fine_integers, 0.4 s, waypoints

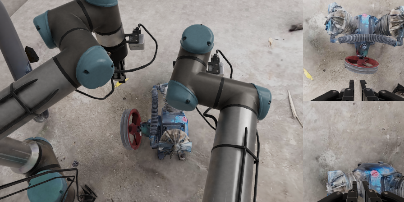R 511 24 340, 22 5 -98, -83 -52 -21, 13. L 393 222 403, 4 -5 -100, -83 -55 0, 13. Camera 37 -134 1011, 46 31 -83, 55 -83 0
51138,2433,33986,-26023,14550,-2487,1298,39342,22192,40311,27447,-14714,854,1342

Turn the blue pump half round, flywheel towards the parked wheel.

31524,8756,32572,-21467,12243,-6108,1347,39334,22187,40310,27447,-14714,853,1284
